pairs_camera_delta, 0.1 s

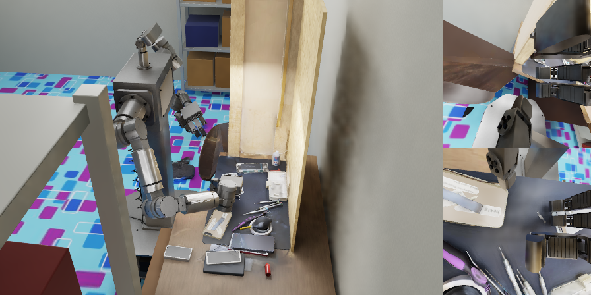R 10 231 1885, -25 81 53, -64 28 -72, 84, tips -60 -46 147, -83 -141 146, -62 -165 144, -6 -90 64. L -126 -71 2193, 22 83 52, 64 28 -72, 21, tips -57 92 118, -57 116 114, -34 142 123, -11 105 31. Camera 1291, 0 -83 -56

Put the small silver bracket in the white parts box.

R: position x=-1 y=+2 z=+3 rotation rx=+0.1 ry=-0.2 rz=-0.4 grip=-1 thumb thumb_x=+0 thumb_y=+0 thumb_z=+0 index index_x=+0 index_y=+0 index_z=+0 middle middle_x=+0 middle_y=+0 middle_z=+0 ring ring_x=+0 ring_y=+0 ring_z=+0 | L: position x=+0 y=+0 z=+0 grip=+1 thumb thumb_x=+0 thumb_y=+1 thumb_z=-1 index index_x=+0 index_y=+0 index_z=+0 middle middle_x=+0 middle_y=-1 middle_z=+0 ring ring_x=+0 ring_y=+0 ring_z=+0
